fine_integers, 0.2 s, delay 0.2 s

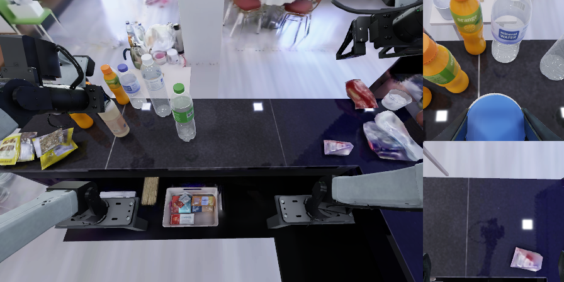R 276 -349 322, 49 1 -87, 3 -100 1, 98. L 275 305 179, 69 -1 -72, -1 -100 0, 38. Camera -88 0 554, 51 -2 -86, -2 -100 2
27607,-34866,32195,-30347,-510,-7996,9820,27517,30527,17905,29125,-213,11714,3801

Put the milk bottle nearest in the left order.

27610,-34865,32201,-30346,-510,-8001,9820,27903,30520,19432,28869,-212,12325,0
